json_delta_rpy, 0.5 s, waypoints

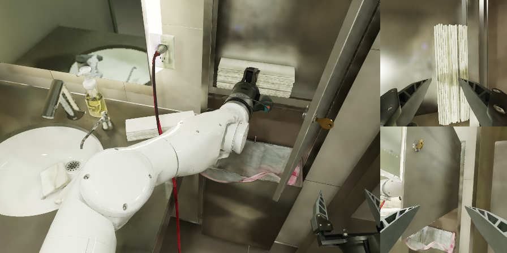R 419 -198 207, 96 18 20, 17 -98 6, 84. L 812 -20 183, 95 -25 -18, -17 4 -98, 61. Camera 78 64 712, 69 10 -72, 15 -99 0

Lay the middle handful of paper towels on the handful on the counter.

{"left": {"position": {"x": 31.7, "y": -5.8, "z": -0.5}, "rotation": {"roll": 0.0, "pitch": -0.1, "yaw": 0.1}}}
